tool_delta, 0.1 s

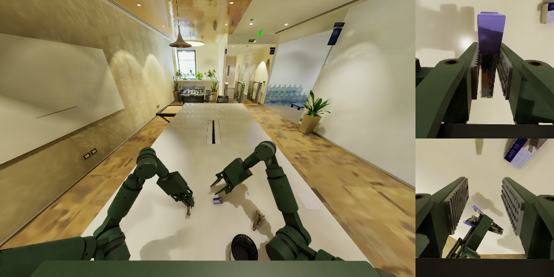R 42 550 385, -57 82 4, 48 38 -80, 36. L -88 590 331, 38 92 0, 92 -38 -6, 16. Base. Camera 646, 0 52 85, 100 0 0

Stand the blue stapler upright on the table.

R508507499494502526510 L497481503521501498484 B500500500
